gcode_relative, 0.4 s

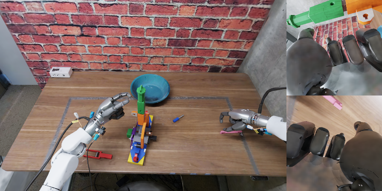R 537 -402 94, 0 39 -92, -100 -3 -2, 34, tips -21 -135 248, -18 -178 249, -3 -137 150, 18 -140 143, 34 -151 127. L 526 83 308, 4 -93 37, 91 -12 -40, 37, tips -48 142 238, -46 188 238, -19 146 142, 0 150 131, 19 159 122. Camera 41 8 890, 66 1 -75, 2 -100 0

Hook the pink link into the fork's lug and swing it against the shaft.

T1 G91 G1 X7.1 Y-60.2 Z-31.5 A-13.0 B0.7 C2.0 S32.5
T2 G91 G1 X0.0 Y0.0 Z0.0 A0.0 B0.0 C0.0 S39.9
